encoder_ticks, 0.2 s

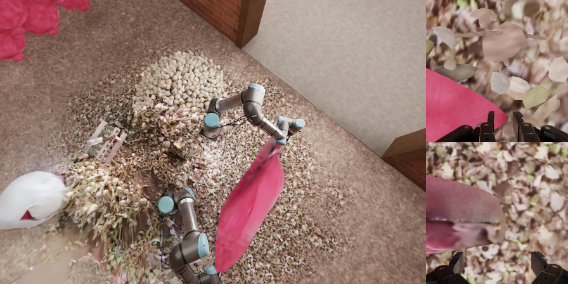R joints -78 -52 96 -133 -90 11, -601 -609 104, 0 0 -100, 2 -100 0, 88. L joints -131 -46 97 -142 -90 -221, -571 673 38, 0 1 -100, 1 100 1, 28. Camera -276 161 1927, 12 -23 -97, -89 -46 0
1156,1451,3141,531,1023,2170,88,556,1526,3154,438,1023,-464,28

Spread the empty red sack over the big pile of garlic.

1156,1451,3141,531,1023,2170,88,555,1531,3156,432,1024,-464,28
